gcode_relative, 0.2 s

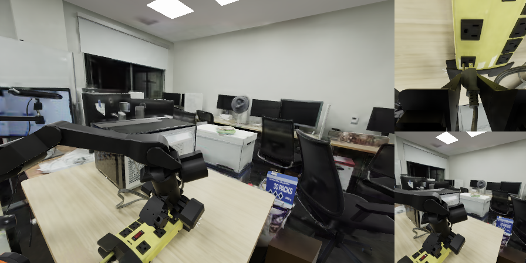R 445 -312 82, 43 14 -89, -5 99 13, 18. Camera 138 -584 431, 80 55 -24, 58 -81 7

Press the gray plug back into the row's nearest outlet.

G91 G1 X-3.5 Y-0.7 Z12.8 A-0.1 B-0.3 C0.0 S0.0
